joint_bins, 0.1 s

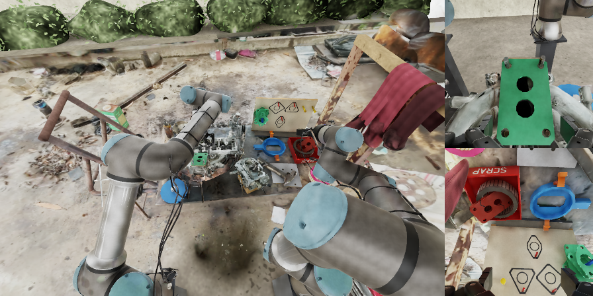R joints 53 -97 131 -170 -66 -22, 558 -420 270, 76 -6 -64, 8 100 0, 84. L joints 64 -41 48 -50 -106 -13, 558 102 157, -75 7 -66, 11 99 -2, 83. Camera -43 26 924, 63 -4 -77, -8 -100 -2

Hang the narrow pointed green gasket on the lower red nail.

128 128 128 128 128 128 244 128 130 122 132 128 128 238
